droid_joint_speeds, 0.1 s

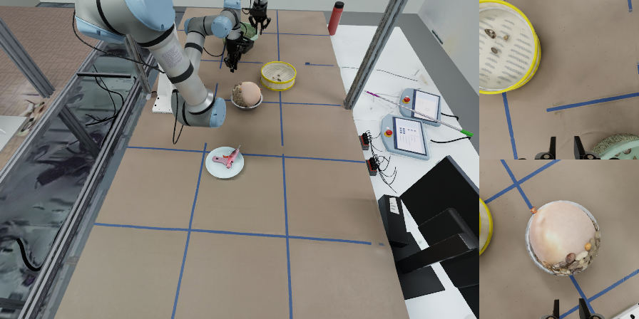R joints 22 -37 107 -119 105 105, 322 8 211, 0 0 -100, -51 -86 0, 27. L joints -53 -103 -120 -80 -125 53, 450 388 215, 0 0 -100, -98 19 0, 25. Camera 422 -1139 995, -3 58 -82, 100 6 0

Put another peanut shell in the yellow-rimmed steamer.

[0.00, 0.00, 0.00, 0.00, 0.00, 0.00, 0.68, -0.23, 0.28, -0.28, 0.16, -0.11, 0.77, 0.71]
